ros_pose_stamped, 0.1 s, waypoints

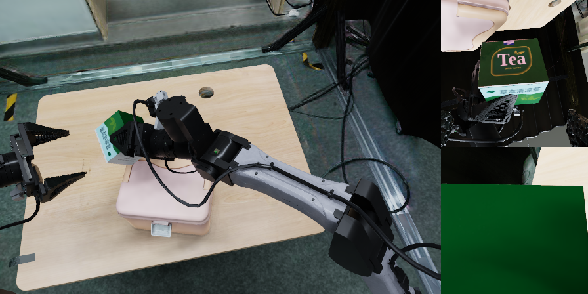R 433 192 238, 44 82 -38, 24 -51 -83, 70. L 401 293 274, 33 -85 -41, 94 28 19, 94. Camera 72 57 810, 47 -9 -88, -19 -98 0
right_pose: {position: {x: 0.4335, y: 0.1922, z: 0.2383}, orientation: {x: -0.831, y: 0.011, z: -0.257, w: 0.494}}
right_gripper: {position: 0.0697}
left_pose: {position: {x: 0.4009, y: 0.2933, z: 0.2738}, orientation: {x: 0.543, y: 0.641, z: -0.256, w: 0.479}}
left_gripper: {position: 0.0940}

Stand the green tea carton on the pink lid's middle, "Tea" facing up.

right_pose: {position: {x: 0.4300, y: 0.2003, z: 0.2474}, orientation: {x: -0.819, y: 0.007, z: -0.260, w: 0.511}}
right_gripper: {position: 0.0643}
left_pose: {position: {x: 0.3989, y: 0.2916, z: 0.2744}, orientation: {x: 0.524, y: 0.642, z: -0.283, w: 0.482}}
